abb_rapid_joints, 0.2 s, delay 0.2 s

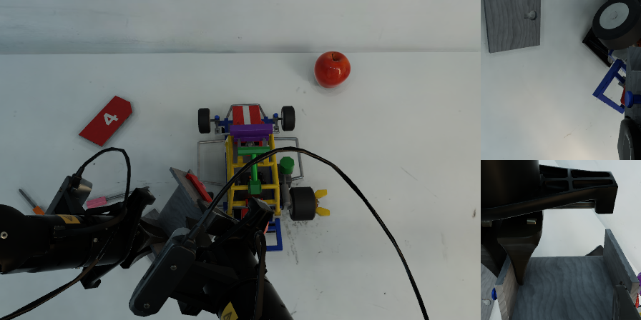R joints 70 92 -69 -77 43 49, 285 67 259, 84 38 -40, 55 -56 62, 22. L joints -11 77 -54 -37 48 -35, 294 136 173, 32 -53 -78, 55 -56 61, 5. Camera 97 23 684, 53 0 -85, -1 -100 0
T_ROB_R: MoveAbsJ [70.0,91.9,-68.7,-76.8,42.9,49.4], vmax, fine, tool0;
T_ROB_R: g_MoveTo 22.5;
T_ROB_L: MoveAbsJ [-10.7,77.1,-53.6,-37.3,47.5,-34.8], vmax, fine, tool0;
T_ROB_L: g_MoveTo 4.9;

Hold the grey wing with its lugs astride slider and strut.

T_ROB_R: MoveAbsJ [68.0,94.4,-70.2,-78.0,40.9,50.3], vmax, fine, tool0;
T_ROB_R: g_MoveTo 21.1;
T_ROB_L: MoveAbsJ [-10.7,77.1,-53.5,-37.3,47.4,-34.9], vmax, fine, tool0;
T_ROB_L: g_MoveTo 0.0;
